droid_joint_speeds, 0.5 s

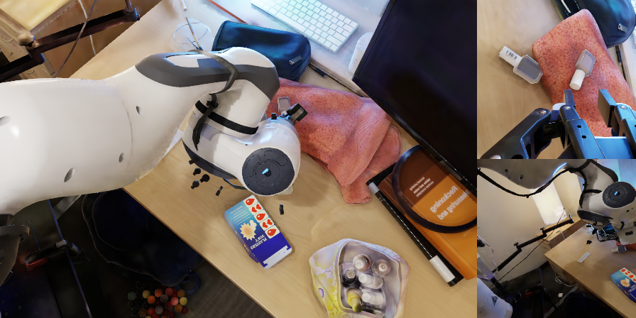R joints -20 36 24 -108 58 158 18, 710 72 126, 42 52 -75, 84 10 53, 31. Camera 423 -293 923, 20 38 -90, 89 -46 0

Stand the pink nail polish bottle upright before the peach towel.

[0.00, 0.14, 0.02, 0.12, 0.27, -0.04, 0.38, 0.64]
